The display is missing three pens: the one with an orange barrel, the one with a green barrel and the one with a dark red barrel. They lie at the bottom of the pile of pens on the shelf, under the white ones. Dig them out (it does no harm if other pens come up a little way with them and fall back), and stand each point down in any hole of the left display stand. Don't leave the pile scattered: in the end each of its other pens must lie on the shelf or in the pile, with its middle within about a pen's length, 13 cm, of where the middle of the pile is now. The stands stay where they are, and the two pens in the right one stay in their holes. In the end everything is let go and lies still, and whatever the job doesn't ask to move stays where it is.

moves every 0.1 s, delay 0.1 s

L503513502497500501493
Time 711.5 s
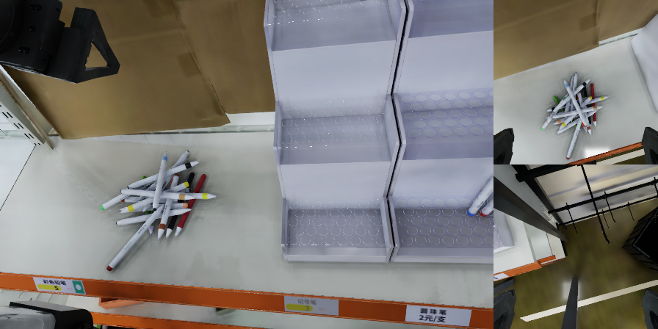C554 R602563267514590541592503462090 L437560336517587545592502461090

L506527504495499502493
L508540505492498503484
L510544507491498503487
L509541509493497502493
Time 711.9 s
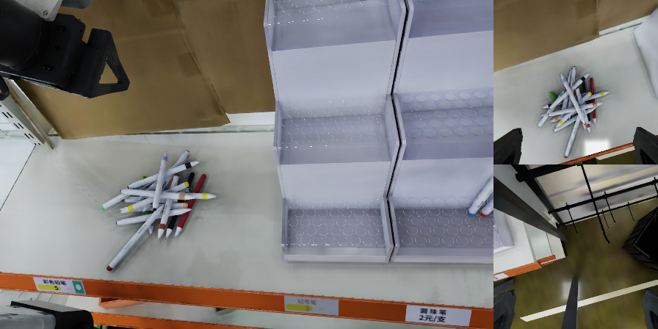C554 R602563267514590541592503462090 L439569336515591539592501461074

L509540510493496502488
L509540509493496502488
L510540510493496502493
L510542509493496503487
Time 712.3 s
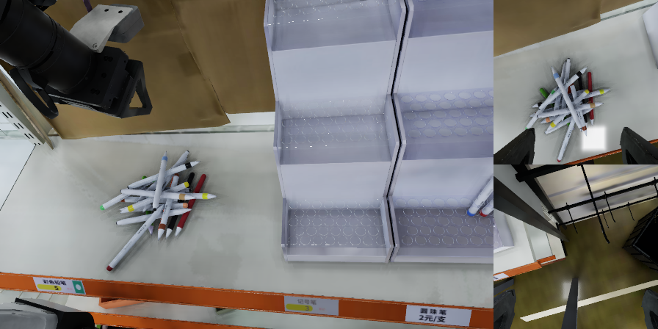C554 R602563267514590541592503462090 L442582338513594531592500462059

L510543509493497503488
L509542508493497503494
L509543508493496503488
L509543507492496503488
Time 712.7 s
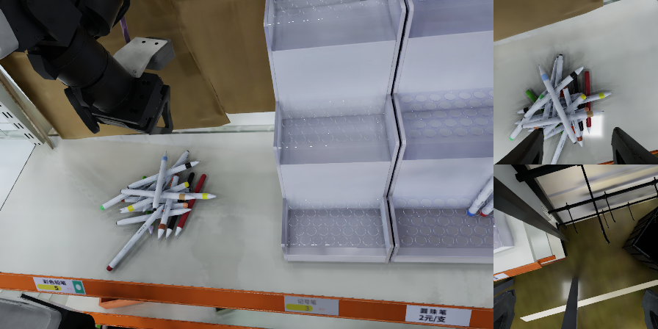C554 R602563267514590541592503462090 L445595340510597523593500463047

L510542507492496503493
L508539506493497503484
L507534504494497502484
L505528502495497502491
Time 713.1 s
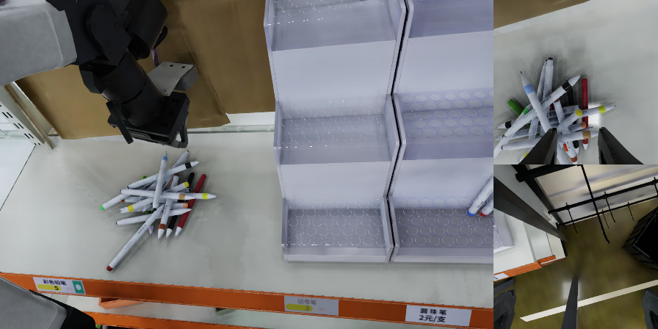C554 R602563267514590541592503462090 L448609342506599514594499465024

L505523501495497502500
L503517499496498502500
L502515498496498502500
L501513497496498502500
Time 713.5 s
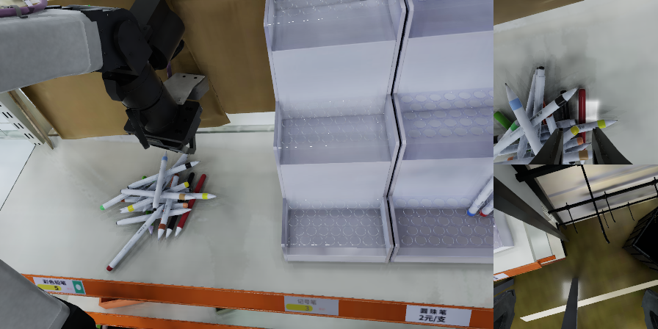C554 R602563267514590541592503462090 L450616344506599511594499466019

L501514496495499502500
L500514495495499502500
L500514496495499502500
L501513496495499502500
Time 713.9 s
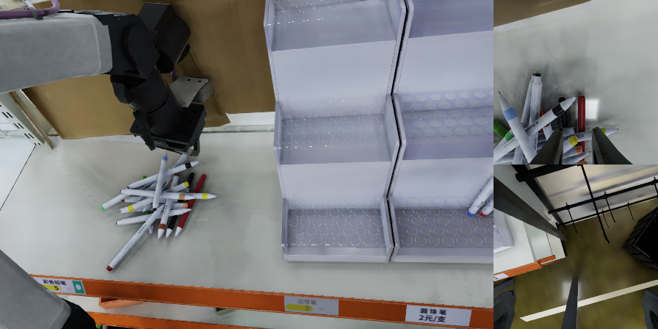C554 R602563267514590541592503462090 L450619345505599510594499466019

L501512495495499502500
L501508495496499502500
L500505495497499502500
L500503495497499502500
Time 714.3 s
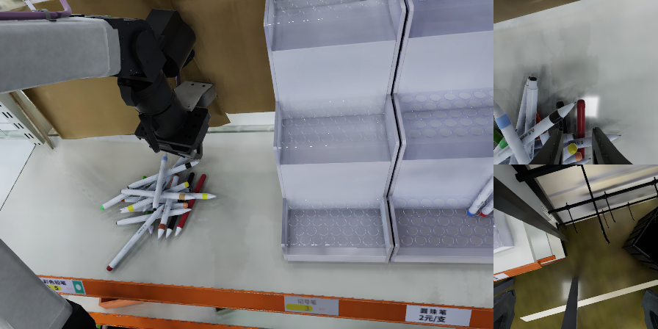C554 R602563267514590541592503462090 L451621345504600508594499466019

L499503495497499502500
L499503495497499502500
L499503495497499502500
L499502495497499501500
L498501496
L498500497
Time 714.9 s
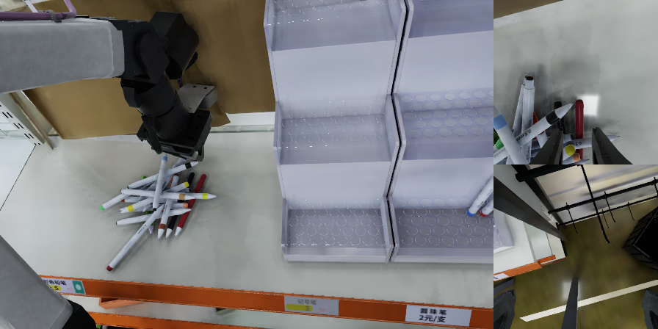C554 R602563267514590541592503462090 L451622344504600507594499467019

L499499498
hold
hold
hold
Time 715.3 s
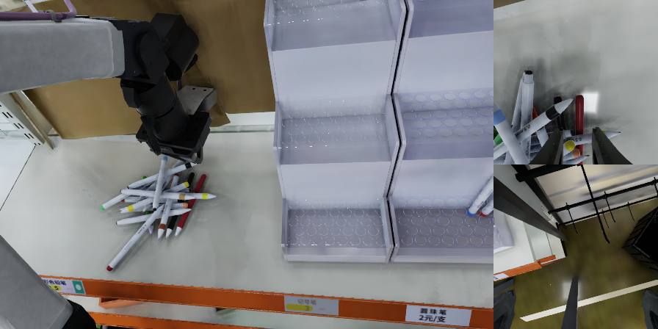C554 R602563267514590541592503462090 L451622343503600506595499467019

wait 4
L500503498499500501500
L500506496498500501500
L499512491495500502500
L499517487493500503500
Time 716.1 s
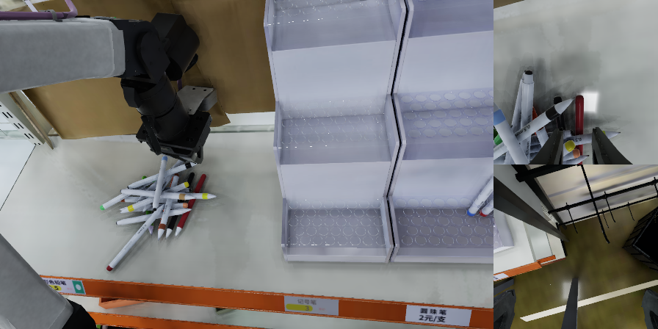C554 R602563267514590541592503462090 L451623343503600505595499468019

L499521486494500503500
L499523487495500502500
L498524490496500501500
L499523495
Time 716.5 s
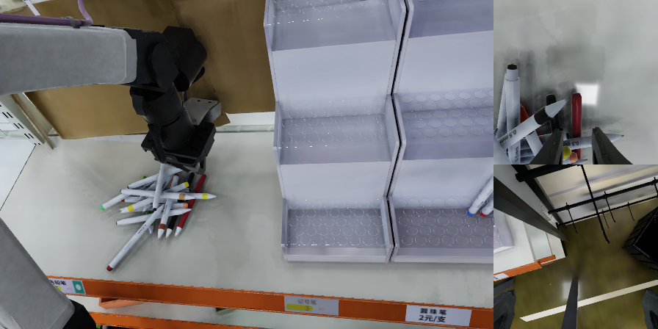C554 R602563267514590541592503462090 L451628341501600499595499468019

L500519497
L500517498
L500515498
L500514498
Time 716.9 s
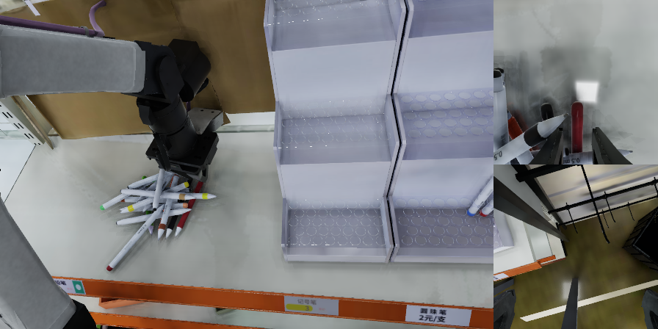C554 R602563267514590541592503462090 L450632340500600498595499468019

L499514497
L499514497
L499514496
L499511496
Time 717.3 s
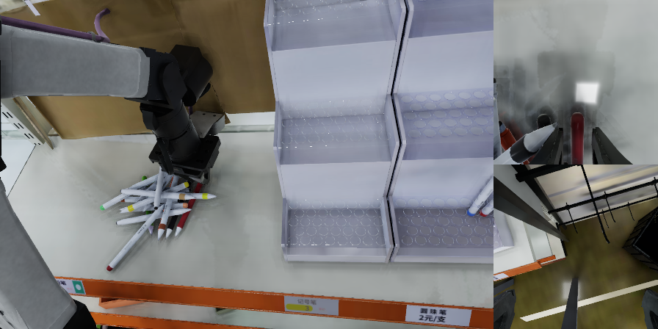C554 R602563267514590541592503462090 L451635340500600498595499468019

L499508496
L499506497
L499506496
L499506496
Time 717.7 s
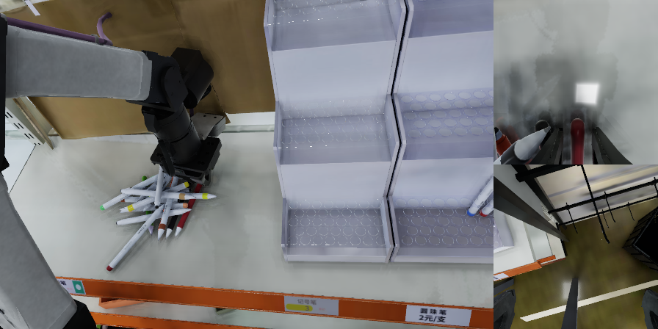C554 R602563267514590541592503462090 L451636341500600499595499468019

L498505496
L499504496
L499504496
L499504496
L499504496
L499504496
L499504496
L499504496
L499504496
L499504496
L499504496
L499501497
L499499497
L499498497
L499498497
L498498497
L499498497
L499498497
L499498497
L499498497
L499498497
L499498497
L499498498
L499498498
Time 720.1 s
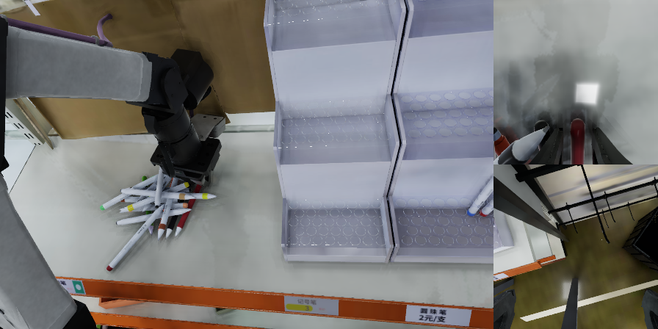C554 R602563267514590541592503462090 L450636340500600499595499468019

hold
hold
L501499502
L501498503
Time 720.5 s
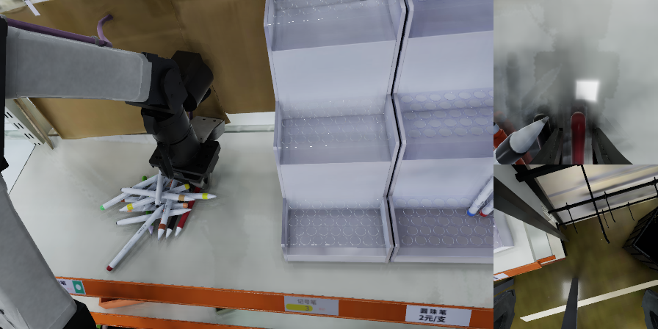C554 R602563267514590541592503462090 L450636339499600497595499468019

L501498503
L501498503
L501499503
L501499503
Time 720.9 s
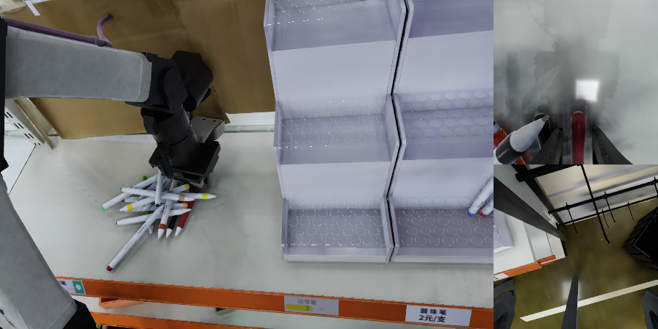C554 R602563267514590541592503462090 L450636339500600497595499468019

L501499503
L501499503
L501499503502500500481
L501500503501500500481
L501500503501500500492
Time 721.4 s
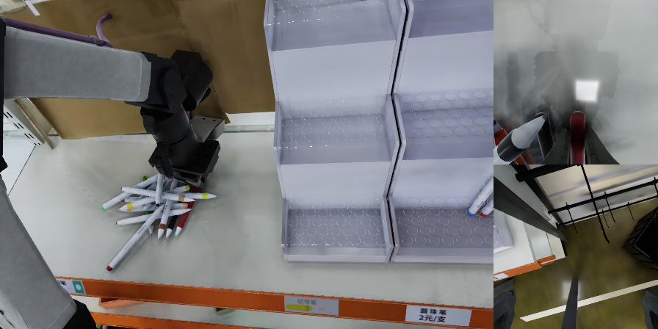C554 R602563267514590541592503462090 L450636339500600497595499468009

L501500502501500500493
L501500502501500500493
L506500501
L510499500
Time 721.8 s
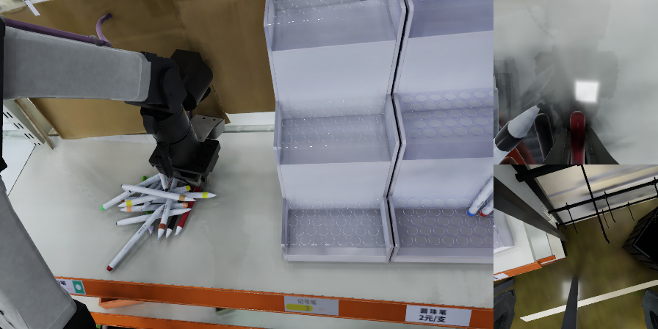C554 R602563267514590541592503462090 L450636339500600498595500468009

L517498500502500499493
L521497501503499499493
L524497502503498498493
L525497503503497498493
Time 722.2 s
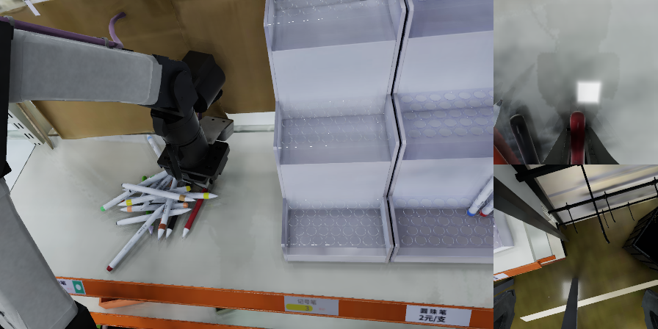C554 R602563267514590541592503462090 L455636338499600499594500465009

L526495504503497498493
L526495503503498498493
L518488502505499496493
L510482501507500494493
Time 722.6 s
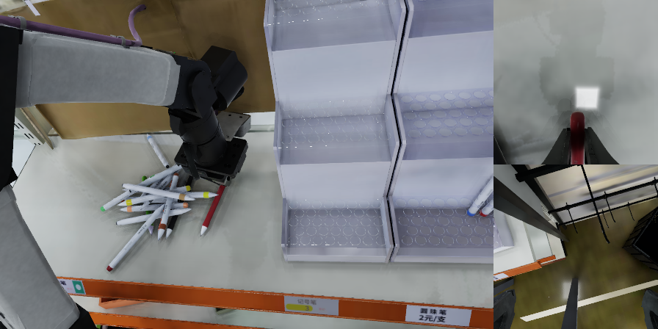C554 R602563267514590541592503462090 L463634338501600503593500464009

L503471500510502491493
L501464498512504489493
L502458498514506487493
L502456498515508486493
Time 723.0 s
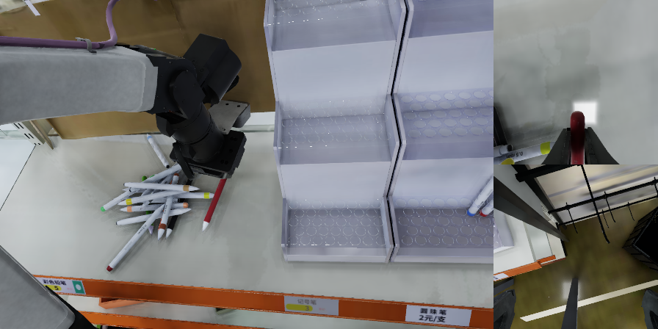C554 R602563267514590541592503462090 L464624337510599514592496462009

L503451499516510485493
L505448500517511484493
L510444501518512483493
L513443501518512483493
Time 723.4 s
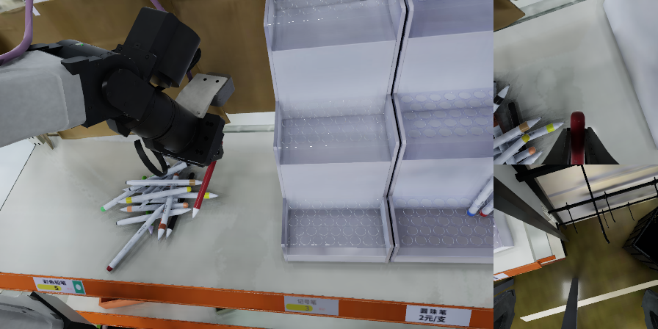C554 R602563267514590541592503462090 L464610336524593528589491455009

L515441501518513484493
L516440502518513484493
L518435504519512483493
L520429507521512482493
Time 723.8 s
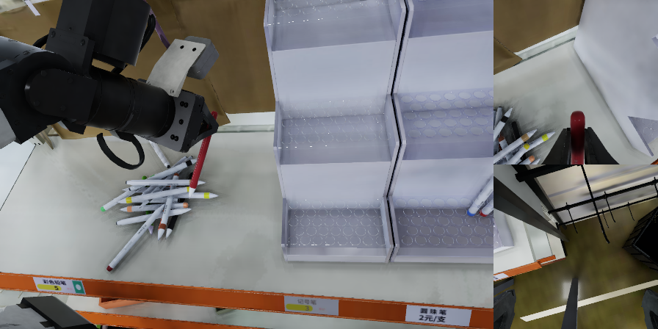C554 R602563267514590541592503462090 L467590334543580541581486443009

L522425508522513481493
L522424507523513481493
L528430504523513481493
L534435501523513481493
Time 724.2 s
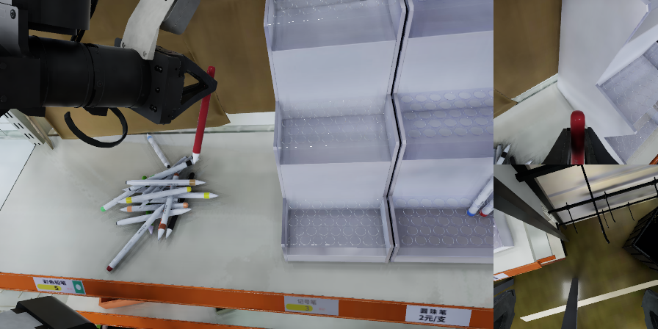C554 R602563267514590541592503462090 L472572335560563550572485433009

L542448499523512481493
L549457496522511482493
L544467497519509484493
L542477499516506485493
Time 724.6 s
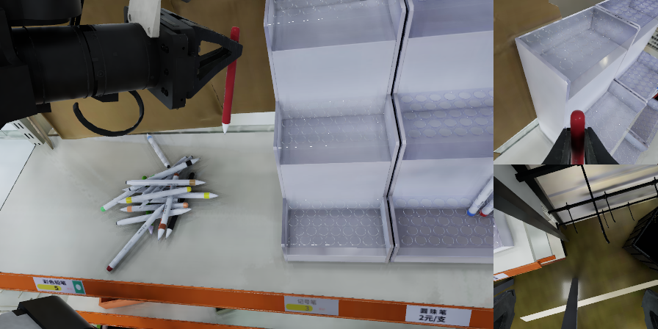C554 R602563267514590541592503462090 L484560332574544551561488421009

L541481501516503485493
L546486500516503485493
L534487503512501487493
L533484505513500486493
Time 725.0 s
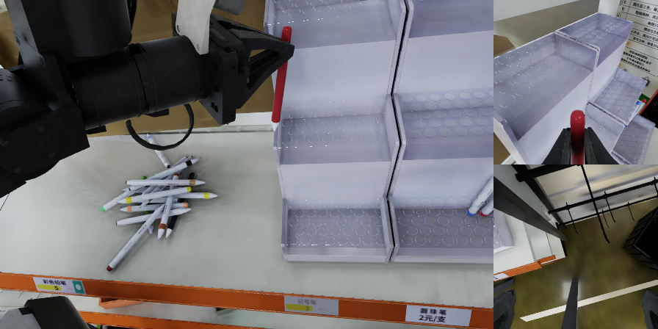C554 R602563267514590541592503462090 L497560328582531548553492415009

L534482503514500486493
L538485501514501486493
L532488500511501488493
L524487503510500488493
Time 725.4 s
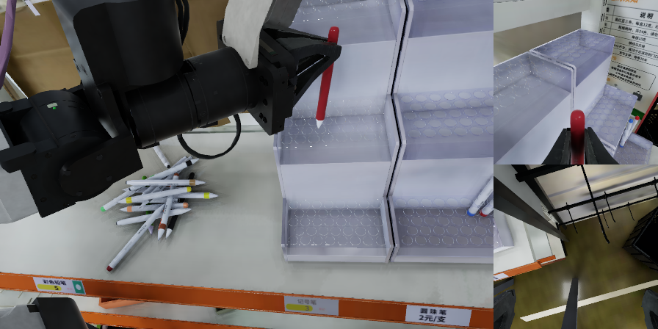C554 R602563267514590541592503462090 L507560326586520547549496413009

L519486503510499489493
L519489502509500490493
L517493501508500492493
L514494502507500493493
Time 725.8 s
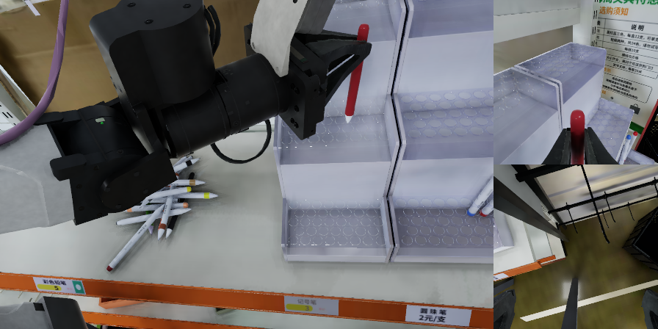C554 R602563267514590541592503462090 L514560326587512547548498412009

L509493502506500494493
L506495503505500495493
L504499503505499496493
L504504503504499497493
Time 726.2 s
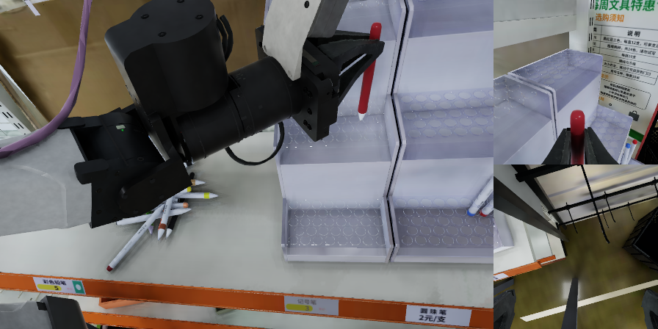C554 R602563267514590541592503462090 L516559325588508547547498412009

L503507503504500498493
L503504503503500498493
L503499503504500497493
L503497503504500497493
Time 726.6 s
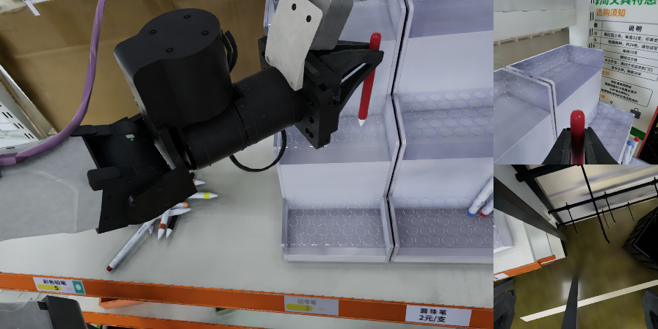C554 R602563267514590541592503462090 L516562325588507547547498412009

L502497503503500497493
L502498503503500498493
L502499503503499498493
L502499502
